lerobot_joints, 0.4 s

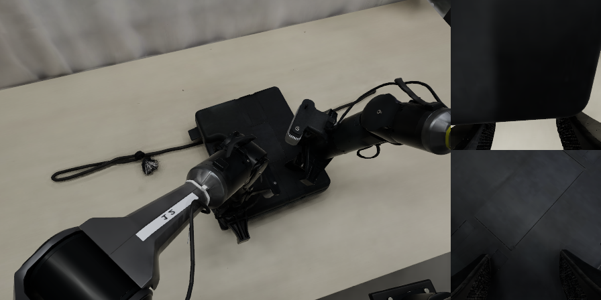R joints 4 100 -49 40 31 -78, 338 -185 74, 29 36 -89, 80 -60 1, 55. L joints -51 129 -93 4 67 29, 261 -8 35, -2 16 -99, -99 -15 0, 49. Camera 80 27 656, 45 -10 -89, -22 -98 0
{"right_j1.pos": 3.7, "right_j2.pos": 100.1, "right_j3.pos": -49.0, "right_j4.pos": 39.9, "right_j5.pos": 30.7, "right_j6.pos": -78.2, "right_grip.pos": 55, "left_j1.pos": -51.4, "left_j2.pos": 128.8, "left_j3.pos": -92.9, "left_j4.pos": 3.8, "left_j5.pos": 67.0, "left_j6.pos": 28.8, "left_grip.pos": 50}

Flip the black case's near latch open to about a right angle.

{"right_j1.pos": 3.8, "right_j2.pos": 102.2, "right_j3.pos": -47.7, "right_j4.pos": 39.5, "right_j5.pos": 31.6, "right_j6.pos": -78.3, "right_grip.pos": 55, "left_j1.pos": -43.1, "left_j2.pos": 117.6, "left_j3.pos": -70.5, "left_j4.pos": -14.7, "left_j5.pos": 41.9, "left_j6.pos": 44.9, "left_grip.pos": 50}
